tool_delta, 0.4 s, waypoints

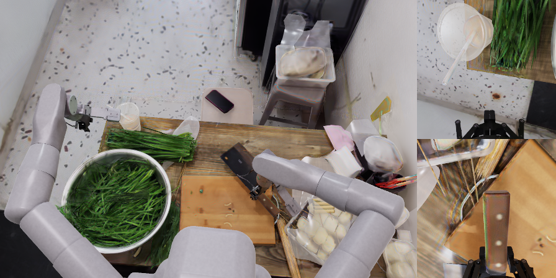R 196 1183 389, 1 100 -3, -78 -1 -63, 32. L -427 1086 637, 1 94 35, -4 35 -94, 0. Camera 1277, 1 89 46, 100 -1 0

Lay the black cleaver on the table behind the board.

R411400509502501449468 L500500500
